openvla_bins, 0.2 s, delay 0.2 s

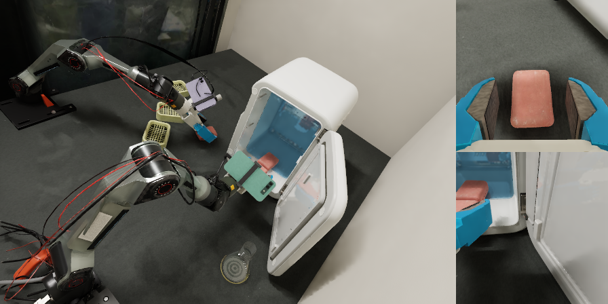R 105 65 992, 48 -13 87, 73 61 -31, 84. L -84 -89 1140, 42 36 83, 43 73 -53, 86. Camera 786, 27 -67 -69

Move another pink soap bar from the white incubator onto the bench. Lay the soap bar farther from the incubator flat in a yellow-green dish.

128 128 128 128 128 128 137 128 128 128 128 128 128 138
